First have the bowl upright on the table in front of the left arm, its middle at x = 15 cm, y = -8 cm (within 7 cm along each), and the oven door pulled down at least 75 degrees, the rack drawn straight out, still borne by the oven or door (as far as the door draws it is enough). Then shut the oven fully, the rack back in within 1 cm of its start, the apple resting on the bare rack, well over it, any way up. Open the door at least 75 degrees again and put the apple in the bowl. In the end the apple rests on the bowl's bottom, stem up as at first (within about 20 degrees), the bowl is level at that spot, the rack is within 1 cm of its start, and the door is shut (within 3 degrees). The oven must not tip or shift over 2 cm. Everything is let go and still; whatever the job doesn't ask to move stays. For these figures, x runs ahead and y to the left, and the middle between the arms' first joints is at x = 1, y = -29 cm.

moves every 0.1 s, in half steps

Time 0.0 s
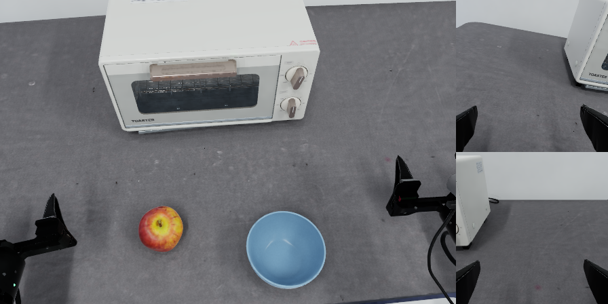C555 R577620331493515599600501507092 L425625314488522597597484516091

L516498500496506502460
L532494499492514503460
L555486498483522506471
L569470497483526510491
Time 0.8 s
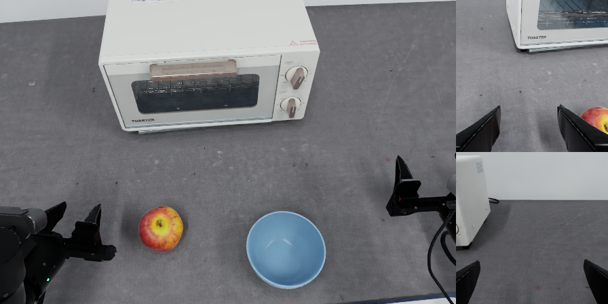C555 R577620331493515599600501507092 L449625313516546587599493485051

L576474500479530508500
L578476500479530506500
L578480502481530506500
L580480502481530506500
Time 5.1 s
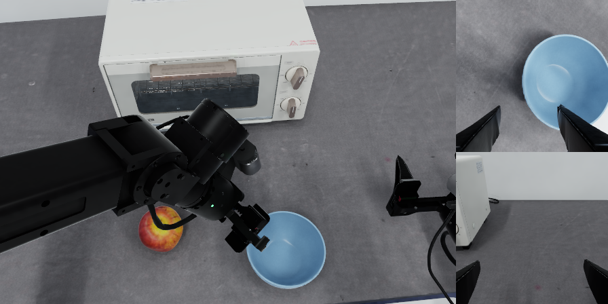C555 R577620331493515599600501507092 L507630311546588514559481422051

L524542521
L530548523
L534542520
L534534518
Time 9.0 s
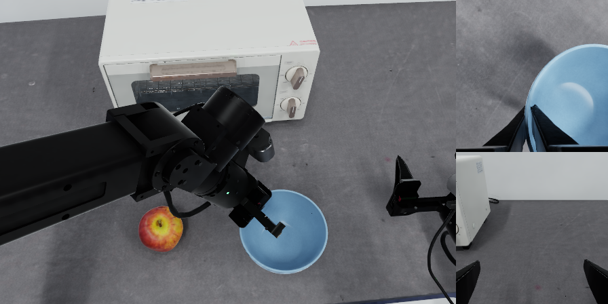C555 R577620331493515599600501507092 L512627314547587516560482422005

L406458472498470500495
L388484470498464502495
L383498468498462502495
L384498470498460500495
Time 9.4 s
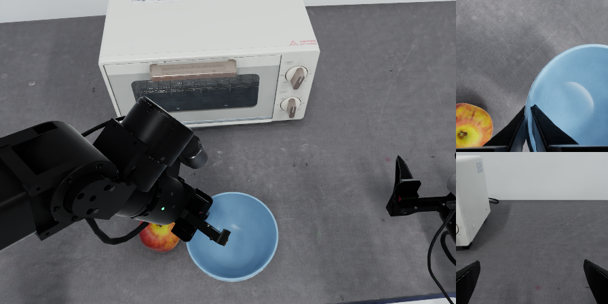C555 R577620331493515599600501507092 L489621307541587526577482439005

L384498470500460498495
L384500470500460498495
L384500470500460500495
L385502468498462500495
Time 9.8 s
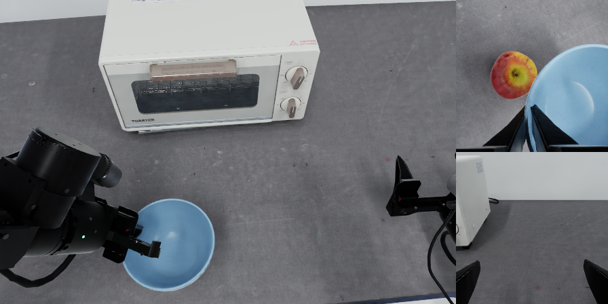C555 R577620331493515599600501507092 L467621302534587537590481461005

L385502466498462500495
L385502464498464500495
L395508465500470500495
L403516464500474500495
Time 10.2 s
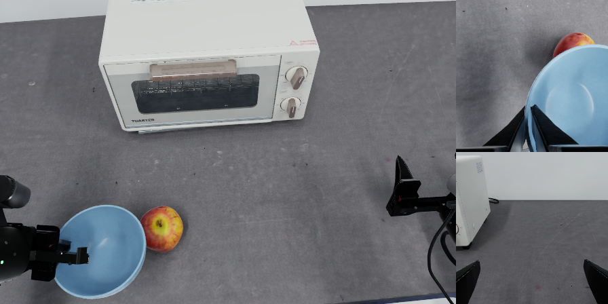C555 R577620331493515599600501507092 L444622296522587544598482488005

L434536473500486498495
L462550482502494498495
L489558493
L498558504506504499495
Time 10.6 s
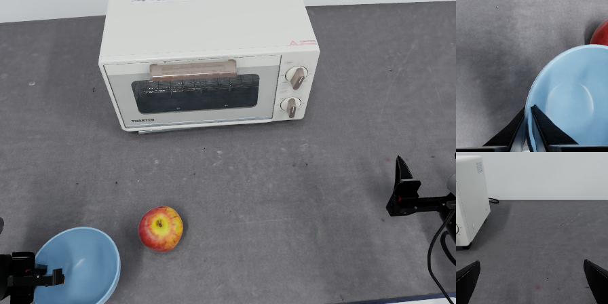C555 R577620331493515599600501507092 L436633292519588543598481496005

L503556508506504499495
L503554508506504499495
L503538508508504499495
L503524508508502499495
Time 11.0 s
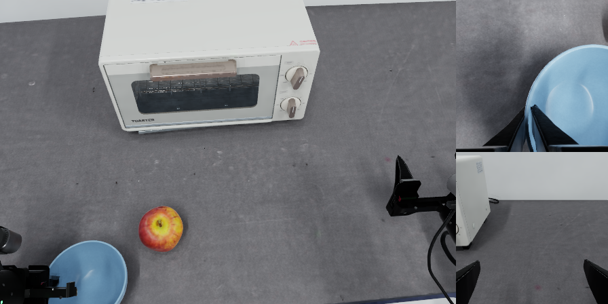C555 R577620331493515599600501507092 L436643292519588544598481495005

L505506511506502499527
L503500506504502498527
L500500502502500500520
hold
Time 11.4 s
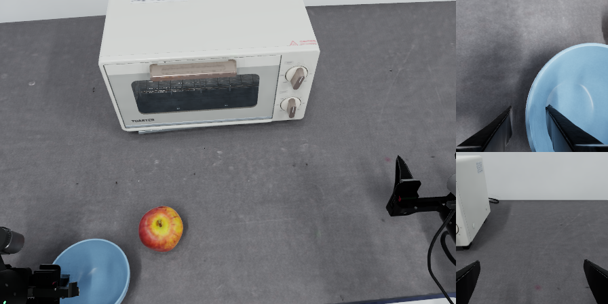C555 R577620331493515599600501507092 L436644293520587545598481494030

hold
hold
hold
hold
hold
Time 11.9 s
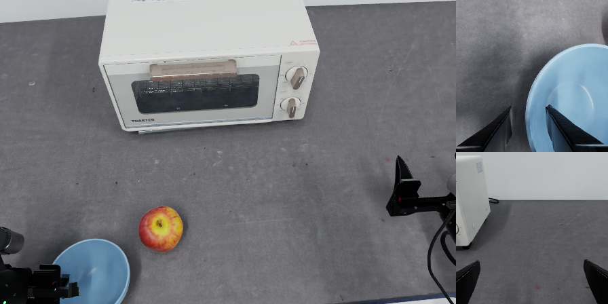C555 R577620331493515599600501507092 L436644293520587545598481493030

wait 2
L500476498
L499452494
L505434494502506500540
L515432495504512500540
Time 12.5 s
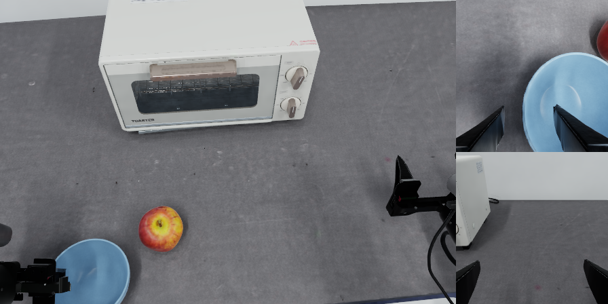C555 R577620331493515599600501507092 L436635293520586546598482492053

L534450506508522501540
L549468513510530501528
L556478522514532503516
L555476528517532506506
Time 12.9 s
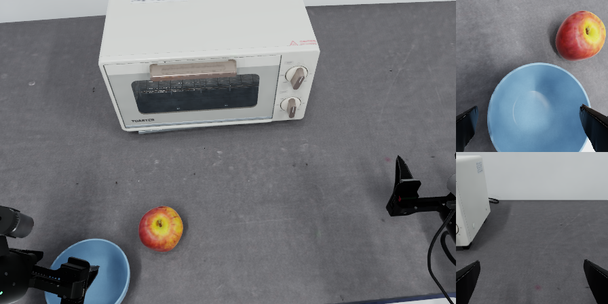C555 R577620331493515599600501507092 L446630295529584547594485469090

L557478530517534506500
L555482532518534504500
L557486532520534504500
L557488530520536504500
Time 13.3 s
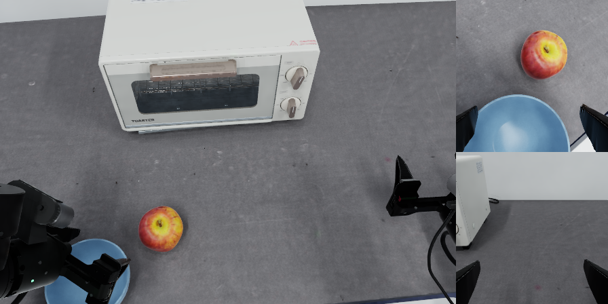C555 R577620331493515599600501507092 L458627299539579547584490447091

L556492526519536506500
L552496523517534506500
L540498518514526505500
L529498515512518503500
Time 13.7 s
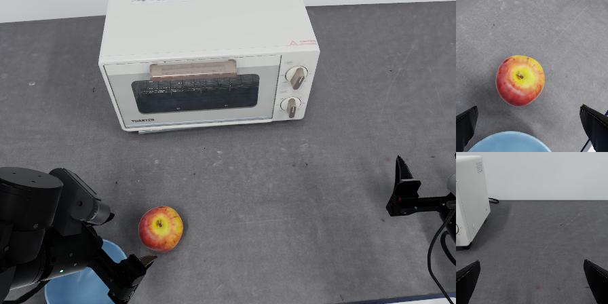C555 R577620331493515599600501507092 L467627302546576545572497431091

L513498509508510503500
L503500506
hold
hold
